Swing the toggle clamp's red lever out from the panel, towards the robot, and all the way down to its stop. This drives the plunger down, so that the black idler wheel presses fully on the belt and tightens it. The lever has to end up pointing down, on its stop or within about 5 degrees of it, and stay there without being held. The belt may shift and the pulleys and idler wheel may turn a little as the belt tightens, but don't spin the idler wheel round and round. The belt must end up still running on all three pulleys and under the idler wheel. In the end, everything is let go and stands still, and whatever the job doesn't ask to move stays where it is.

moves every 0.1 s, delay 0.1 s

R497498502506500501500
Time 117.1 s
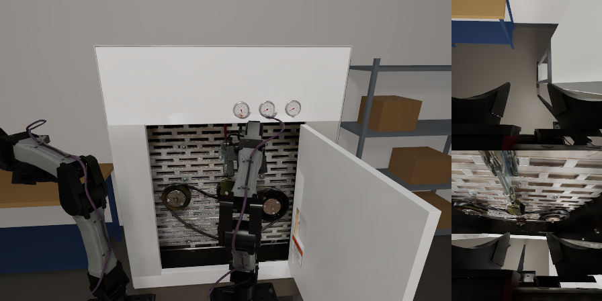C520 R518599472490553584599500512087 L345598454491554584599499511087

R495497505511500502500
R492491508519501503500
R490478512527501504500
R488468516533501504500
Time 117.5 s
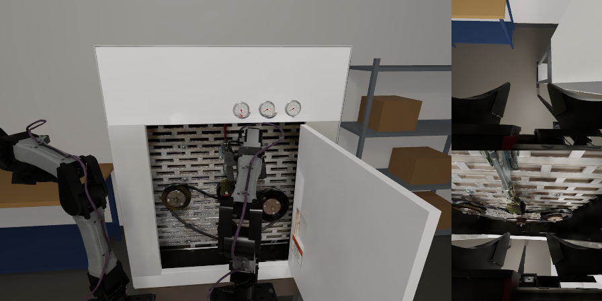C520 R517603472489549586599501512087 L345598454491554584599499511087

R489462519535502505500
R490459520535502505500
R490455520536503506500
R491452518537503506500
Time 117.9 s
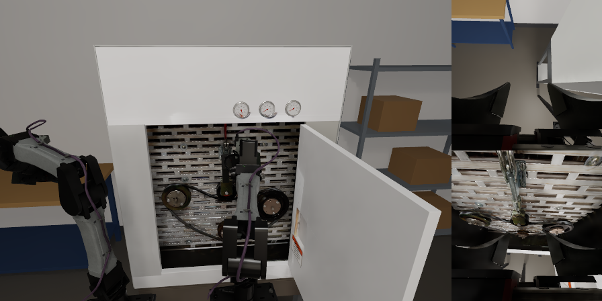C520 R512601475487526596599500513087 L345598454491554584599499511087

R491449515537503506500
R493445513538503507500
R493441511538503507500
R493439509539503508500
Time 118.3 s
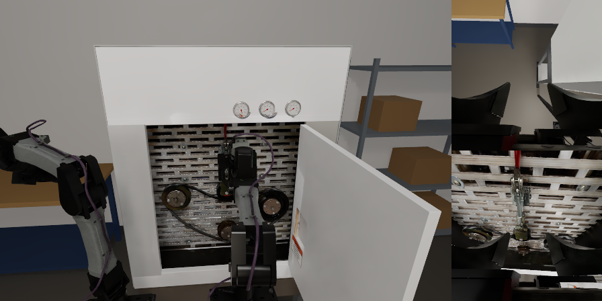C520 R509596481487501599599498513087 L345598454491554584599499511087

R493438508539503508500
R494437506539503508500
R494440506537503508500
R495439503537503508500
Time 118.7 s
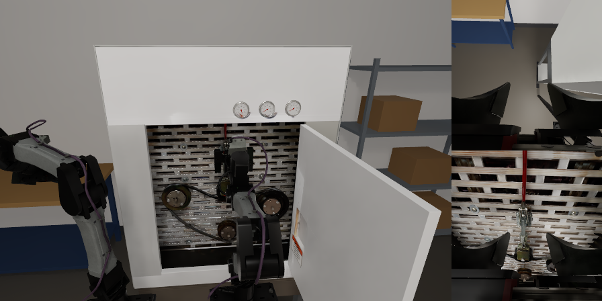C520 R505586485488471595599498512087 L345598454491554584599499511087

R495437499538502508500
R497439495535503507500
R498445492531502506500
R501453487525502505500
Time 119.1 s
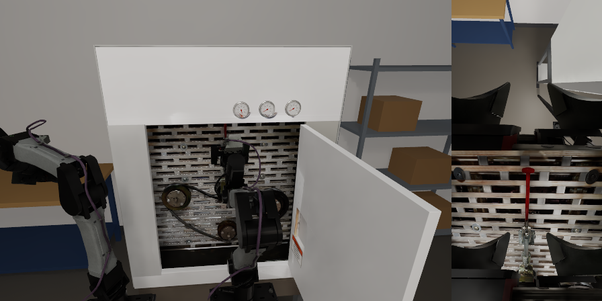C520 R502577491490449585599499511087 L345598454491554584599499511087

R504460485519502504500
R503468486514502504500
R502475489510501503500
R502480492508501502500
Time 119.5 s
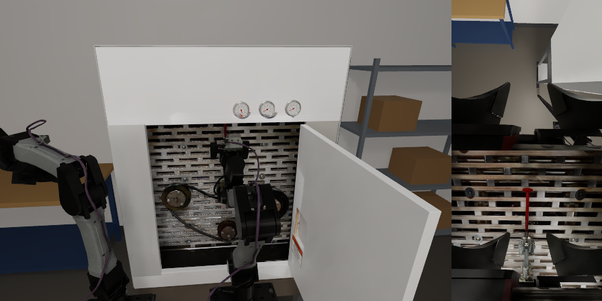C520 R502571490492438578600499510087 L345598454491554584599499511087

R502483494506501502500
R501486495505501501500
R500491497503500501500
R500497499
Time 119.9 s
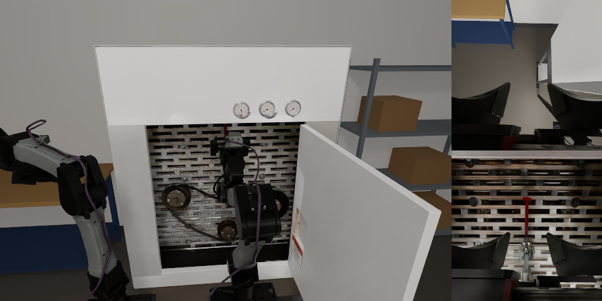C520 R503567488494433574600500509087 L345598454491554584599499511087

hold
R499501502
R499501502
R499501502
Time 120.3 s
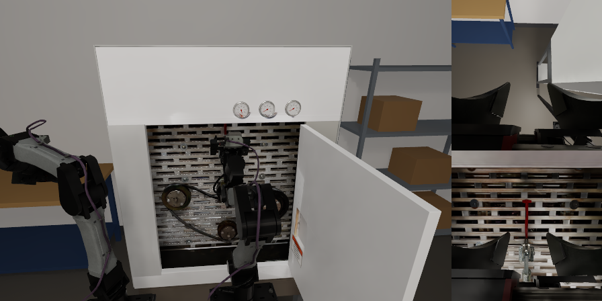C520 R503566488494432573600500509087 L345598454491554584599499511087

R499502501
R500502501
R500502501
hold
R500502501
R500502501
R497497514502499500460
R495493524504499500460
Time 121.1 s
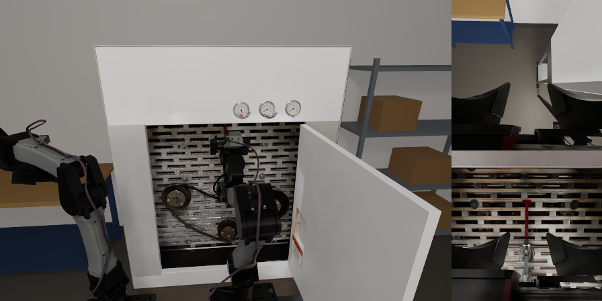C520 R503566488494432573600500509079 L345598454491554584599499511087

R495490523506499501473
R496489517506498501495
R498483508508498501500
R498478506509498502500
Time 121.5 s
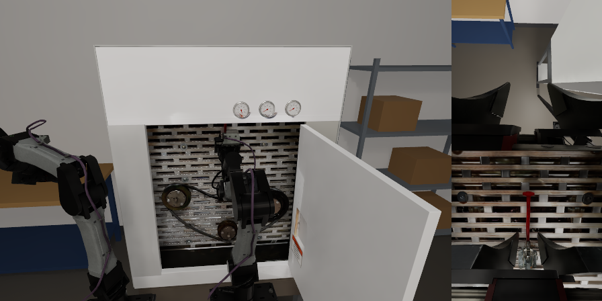C520 R501567498494433574600500509044 L345598454491554584599499511087

R498484508508498501500
R498490507505498500500
R499492505504498500500
R499491503504498500500
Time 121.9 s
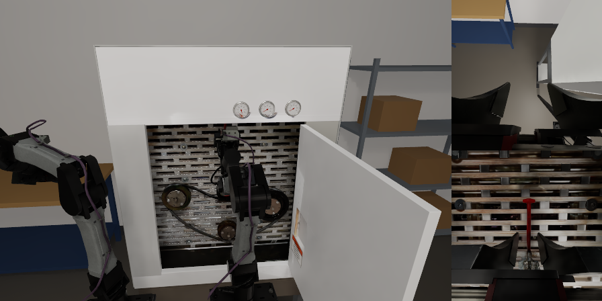C520 R500563502494429570600501509044 L345598454491554584599499511087

R500491504504498500500
R499493506503498499500
R500495506
R500496504
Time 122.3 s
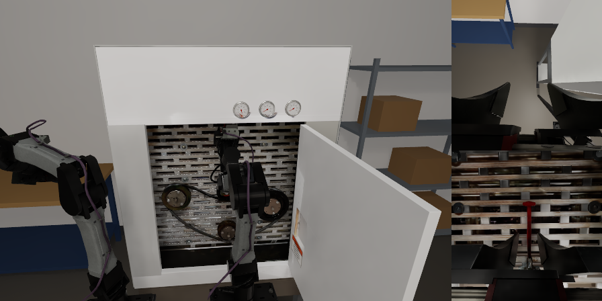C520 R500561503495428569600502510044 L345598454491554584599499511087

R500497501
R500498500
hold
hold
hold
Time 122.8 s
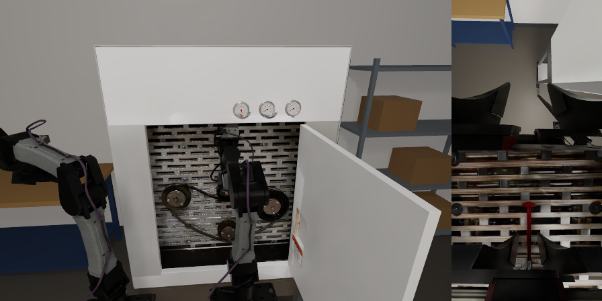C520 R500561504494427568599502510044 L345598454491554584599499511087

hold
hold
hold
hold
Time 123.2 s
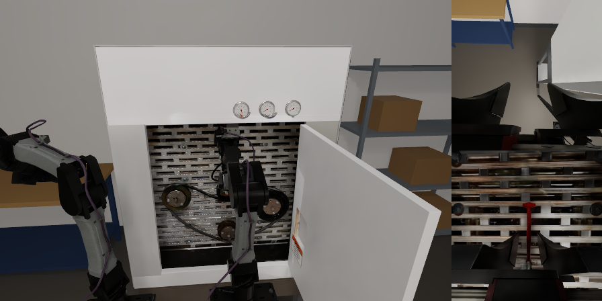C520 R500560504493427568599500511044 L345598454491554584599499511087

R500500500500500500460
R500500500500501500460
R500500500499501500475
R497500500500500500491
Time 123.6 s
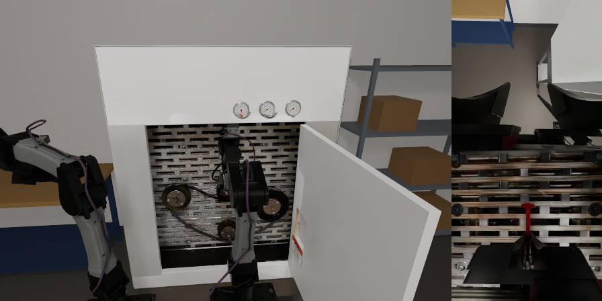C520 R501560504493426567599501511010 L345598454491554584599499511087

R498500500500500500490
R499500500500500500490
R500499496502500500490
R501498491505500501490
R503498481506500501490
R505498471507500501490
R507502457506500501490
R509507447503500500490
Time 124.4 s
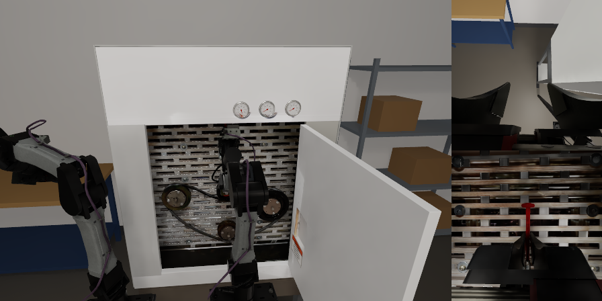C520 R501559502493424565599501511010 L345598454491554584599499511087

R507509458
R506519465496500499490
R506526469494500499490
R505527472493500499490
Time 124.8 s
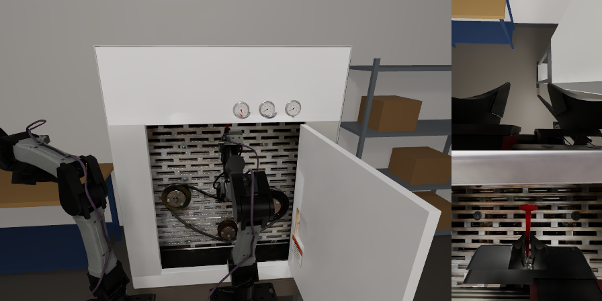C520 R502560488493422562599500512010 L345598454491554584599499511087

R504533477492500499491
R504538480490500499490
R504540483488500499490
R503538489486501499490
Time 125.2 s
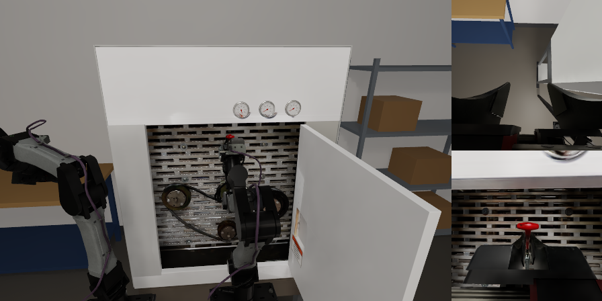C520 R503566479491424564599500513010 L345598454491554584599499511087

R502530497482501498490
R501525501478501498491
R503514496474501497540
R504504492471501496540
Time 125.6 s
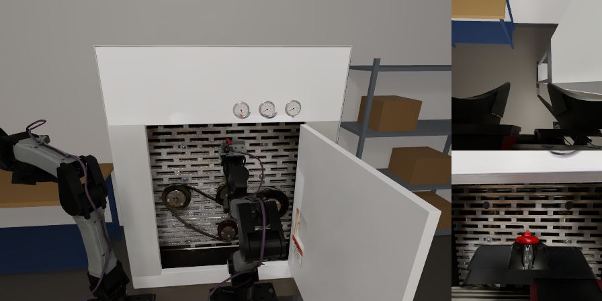C520 R503568477490430571599500513014 L345598454491554584599499511087

R500500500500500500537
R500500500500500500510
R499513508501500500506
R497521511494500499500
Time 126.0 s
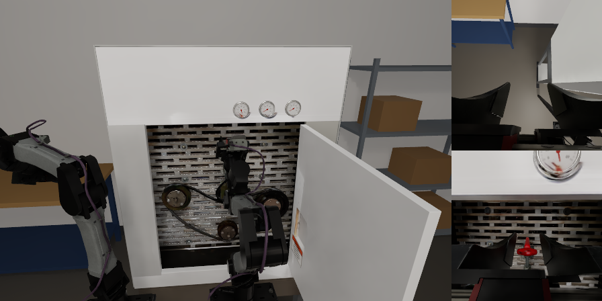C520 R503565477490431572599500513056 L345598454491554584599499511087

R500511500
R501506496
R502506496
R504505486492500499500
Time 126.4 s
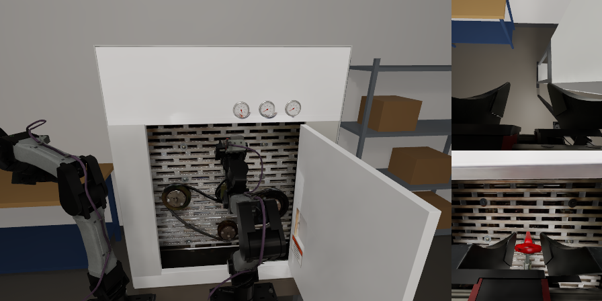C520 R503568480490434575599499513057 L345598454491554584599499511087

R507502476484500499500
R507491472477500498500
R505487478470501497500
R503494493464501495500
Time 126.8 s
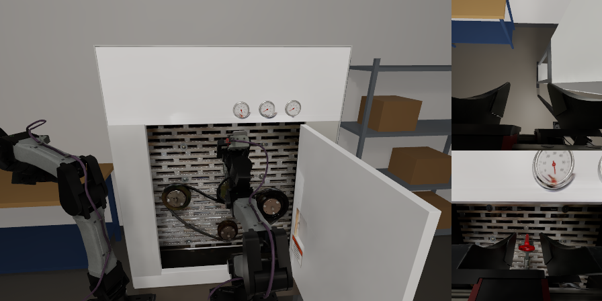C520 R505559468489436576599499513057 L345598454491554584599499511087

R501513505457502494500
R500535515459503494465
R499546520463503495465
R498549521468503496479
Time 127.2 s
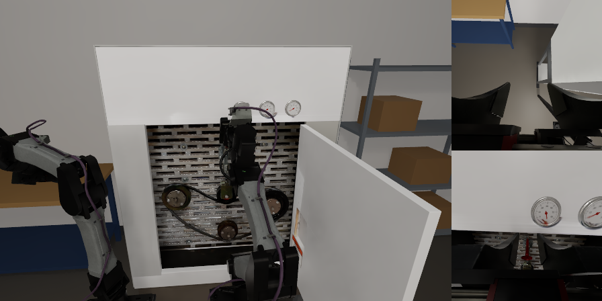C520 R505550463487457589599500514033 L345598454491554584599499511087

R500541517473503497500
R502525509482503498500
R504514504490503500500
R504508501494503501500
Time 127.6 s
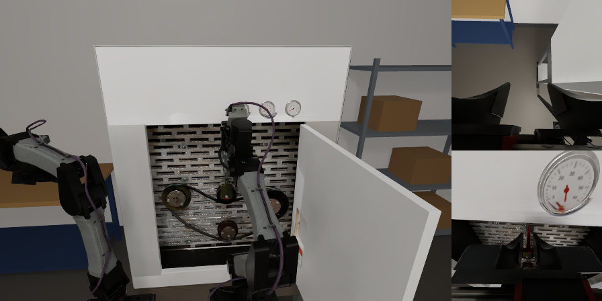C520 R504560468486479597599499514022 L345598454491554584599499511087

R504504501496503501500
R504502501497503501500
R504500501498503502500
R503499501499503502500
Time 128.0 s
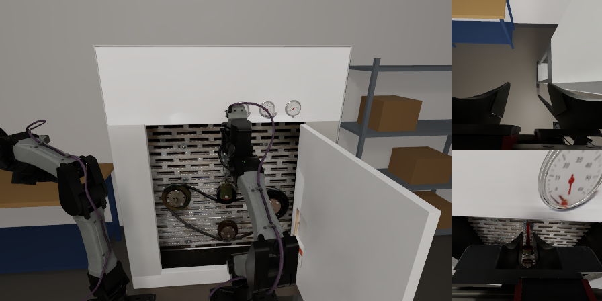C520 R504561468487482598599499514022 L345598454491554584599499511087

R502500502
hold
hold
hold
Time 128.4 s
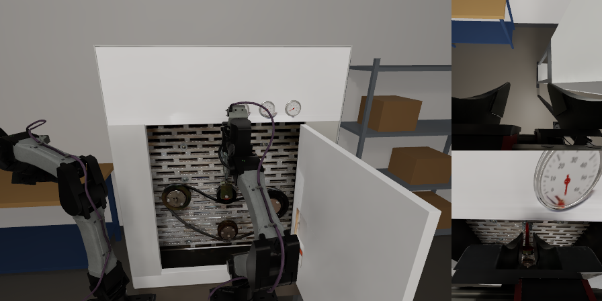C520 R505561468489483598599501511022 L345598454491554584599499511087

hold
hold
R498497500501499499484
R497495502502499499484
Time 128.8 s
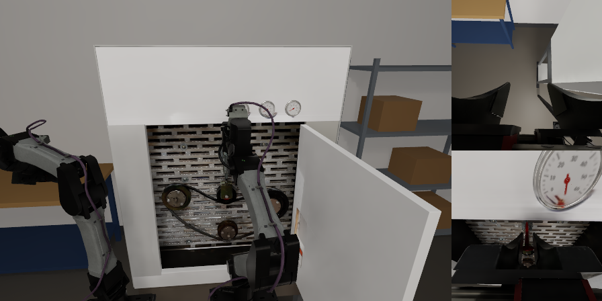C520 R505561469489483598599501511018 L345598454491554584599499511087

R498504498499499499492
R500513495495500498500
R501528491492500497500
R502541486490500497500
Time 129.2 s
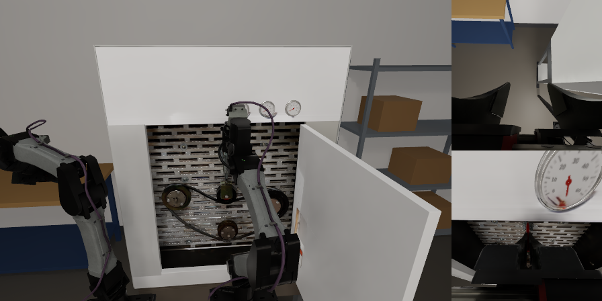C520 R504562468488484598599502512003 L345598454491554584599499511087

R502553488489500496500
R501563494487500496500
R500553498488501497500
R499554503487501497500
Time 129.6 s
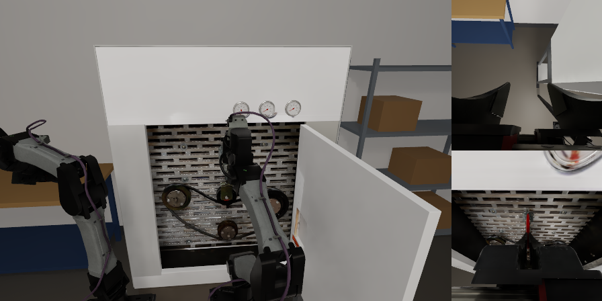C520 R505572465488490599599501512003 L345598454491554584599499511087

R499556505486500497500
R499558505486500497500
R498560510486500497500
R497559513487499497500
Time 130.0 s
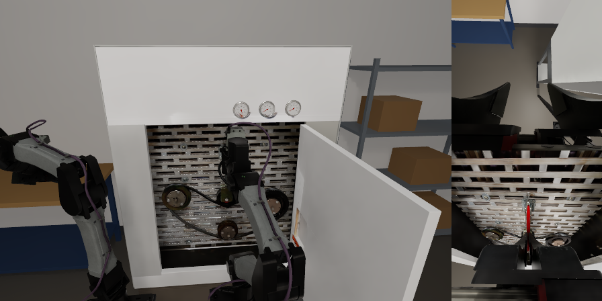C520 R504585467488501599599501512003 L345598454491554584599499511087

R497555516488499498500
R496547520491499499500
R494538522493499499500
R493531521495498500500
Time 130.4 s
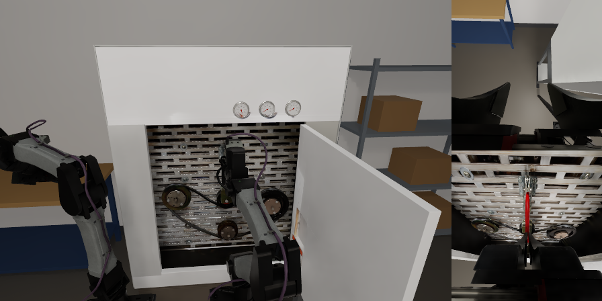C520 R504599471490513599600500510003 L345598454491554584599499511087

R494524518497498500500
R496517513
R496513512
R496511511502498501500
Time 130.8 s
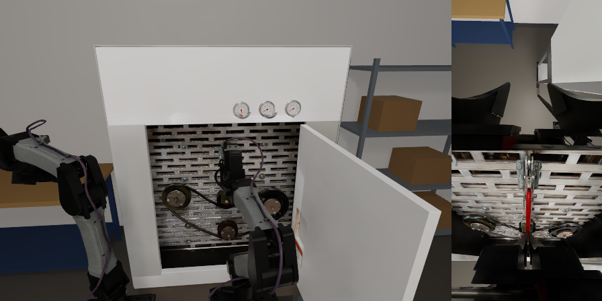C520 R503606475491518598600499510003 L345598454491554584599499511087

R496511512
R496511512
R496510511501497501500
R496510511501497501500
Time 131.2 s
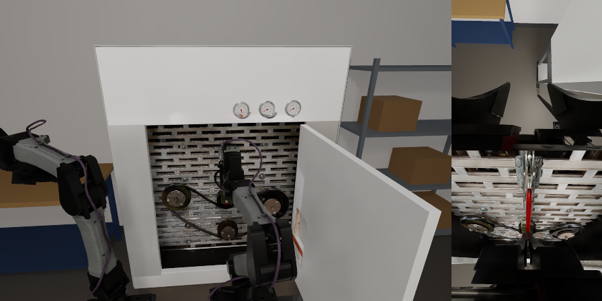C520 R503608478491518598600499509003 L345598454491554584599499511087

R496509510502497501500
R496509509502498501500
R496509508
R496509508502498501500
R497509509
R497509509
R496509508502498501500
R496509508502498501500
R497509509
R497509509
R496509508
R496509508502498501500
R497509509
R497509509
R499498495502498501500
R501488481502498501500
R503479469502498501536
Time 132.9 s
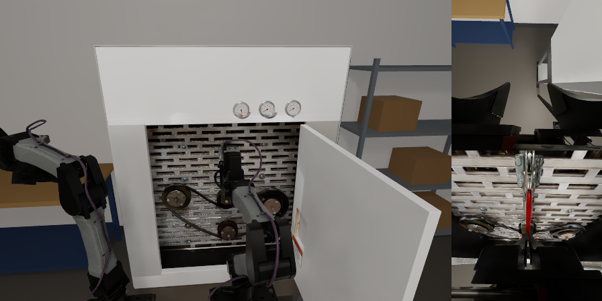C520 R503608478491519598600500510003 L345598454491554584599499511087

R504473461501498501536
R502476470501498501521
R501492483
R501507493497500499500
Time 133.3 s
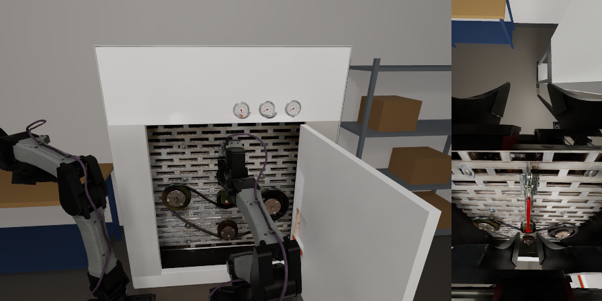C520 R504598469489513598599501511038 L345598454491554584599499511087

R500513497496500498500
R500508498
R500507498
R500506499
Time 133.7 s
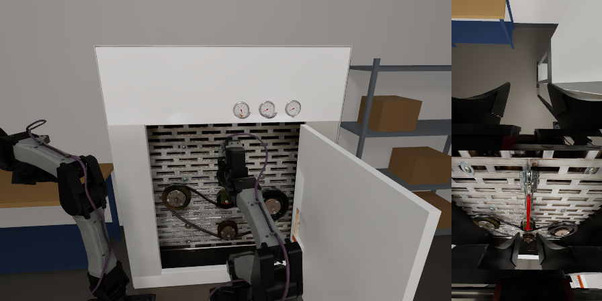C520 R504599468489516598599500511038 L345598454491554584599499511087

R500504499
R500504499
R500503499
hold
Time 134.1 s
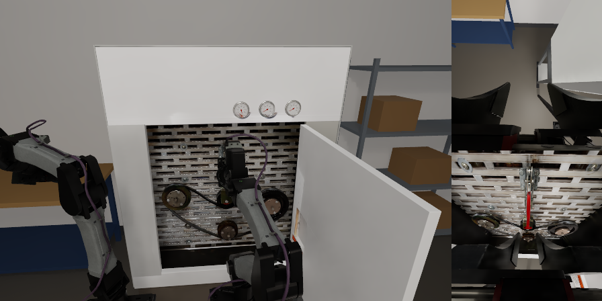C520 R504600468489517598599500511038 L345598454491554584599499511087

hold
hold
hold
hold
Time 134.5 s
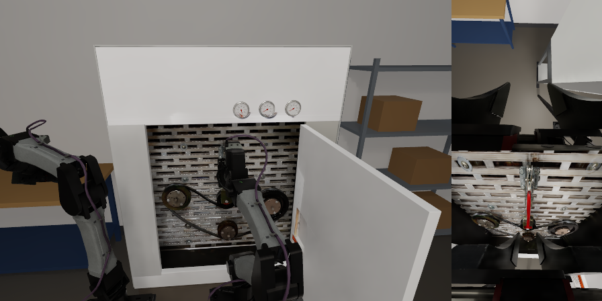C520 R504601468489517598599500511038 L345598454491554584599499511087

hold
hold
hold
hold
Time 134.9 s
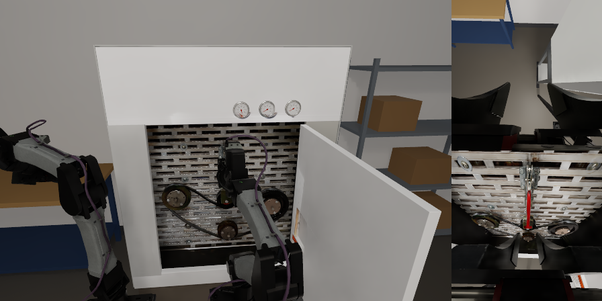C520 R504601468489517598599500511038 L345598454491554584599499511087

hold
hold
hold
hold
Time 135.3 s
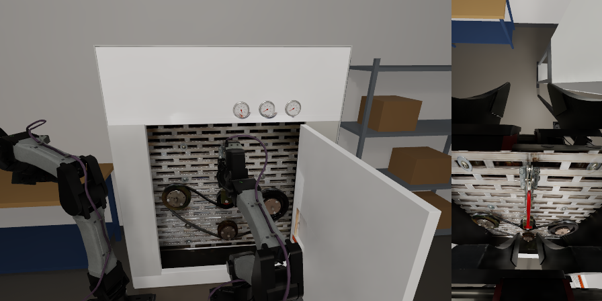C520 R504601468489517598599500511038 L345598454491554584599499511087

hold
hold
hold
hold
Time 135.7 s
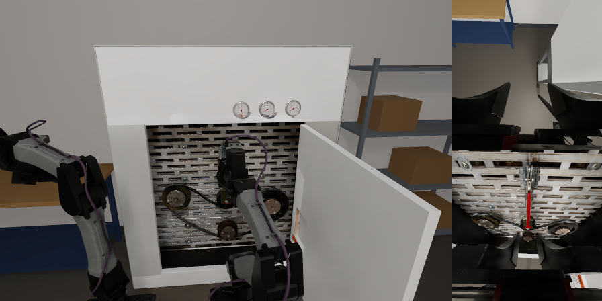C520 R504601468489517598599500511038 L345598454491554584599499511087

done
